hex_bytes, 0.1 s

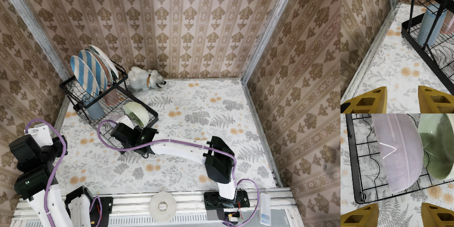R -170 755 391, -34 73 59, 80 -10 59, 41. L -434 659 314, -29 56 77, 94 -1 35, 30. Camera 924, 1 83 56, 100 -1 0

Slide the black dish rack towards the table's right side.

7EE76A84380C7EB7D09598048007FE800800800B15
